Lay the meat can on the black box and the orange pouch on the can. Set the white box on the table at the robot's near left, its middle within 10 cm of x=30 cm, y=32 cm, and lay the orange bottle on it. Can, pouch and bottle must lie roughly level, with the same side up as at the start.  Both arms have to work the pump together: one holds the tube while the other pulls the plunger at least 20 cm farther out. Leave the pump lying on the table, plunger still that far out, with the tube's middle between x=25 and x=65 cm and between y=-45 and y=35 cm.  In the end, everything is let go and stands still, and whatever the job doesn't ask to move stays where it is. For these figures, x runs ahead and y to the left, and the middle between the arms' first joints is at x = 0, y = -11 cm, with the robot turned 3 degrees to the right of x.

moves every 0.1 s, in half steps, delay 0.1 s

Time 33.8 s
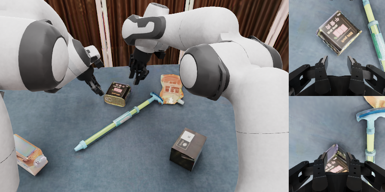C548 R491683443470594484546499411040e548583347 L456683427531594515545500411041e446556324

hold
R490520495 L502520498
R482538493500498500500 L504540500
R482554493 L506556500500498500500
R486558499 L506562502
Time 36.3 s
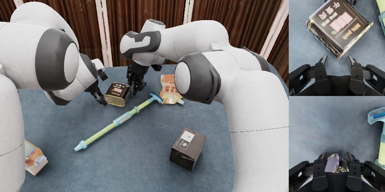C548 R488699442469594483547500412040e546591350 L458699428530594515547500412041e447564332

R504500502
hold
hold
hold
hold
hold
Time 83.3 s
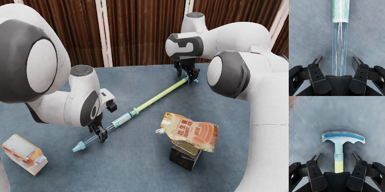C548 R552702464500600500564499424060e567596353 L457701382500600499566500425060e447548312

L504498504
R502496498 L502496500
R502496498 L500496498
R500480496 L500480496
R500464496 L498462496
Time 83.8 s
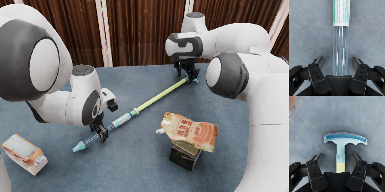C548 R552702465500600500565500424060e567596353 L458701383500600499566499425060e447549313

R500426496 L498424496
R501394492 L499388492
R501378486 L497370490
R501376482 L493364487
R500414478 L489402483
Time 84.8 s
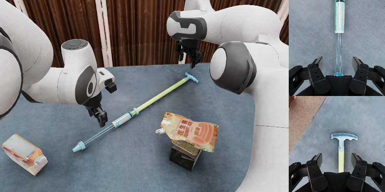C548 R552680466500600502565501424060e566587350 L459680385503600500565499424060e443541297

R501500482 L489496483498498506500
R501496488 L495492488
R503494490 L501490492
R502492494 L502490496
R502494496 L500494498
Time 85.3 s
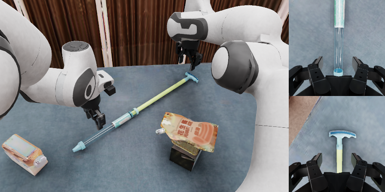C548 R552681464499600500565500424060e567586350 L458679382500600499566500425060e443541296

R500496498
hold
hold
hold
hold
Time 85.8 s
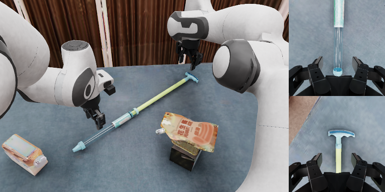C548 R552680464499600500565500424060e567585349 L457679382500600499566500425060e442541295

hold
hold
hold
hold
hold
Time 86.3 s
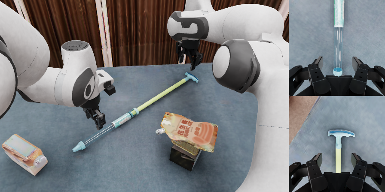C548 R552680464499600500565500424060e567585349 L457679382500600499566500425060e442541295

hold
hold
hold
hold
hold
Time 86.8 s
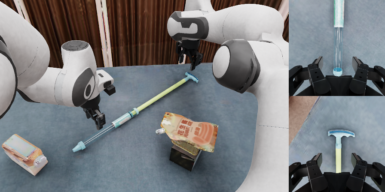C548 R552680464499600500565500424060e567585349 L457679382500600499566500425060e442541295

done
